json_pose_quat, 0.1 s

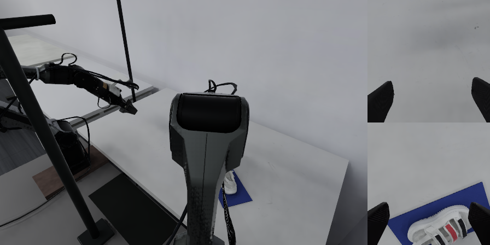R 241 -128 87, 0 4 -100, 86 52 2, 88. L 241 261 152, 64 -8 -76, -13 -99 0, 88. Camera -138 -383 569, 61 54 -57, 66 -75 0
{"right": {"position": [0.241, -0.128, 0.087], "rotation": [0.012, -0.492, -0.871, -0.018], "gripper": 0.088}, "left": {"position": [0.241, 0.261, 0.152], "rotation": [0.020, 0.937, -0.061, 0.344], "gripper": 0.088}}

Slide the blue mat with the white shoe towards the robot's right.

{"right": {"position": [0.241, -0.119, 0.079], "rotation": [0.030, -0.456, -0.889, -0.021]}, "left": {"position": [0.240, 0.261, 0.152]}}
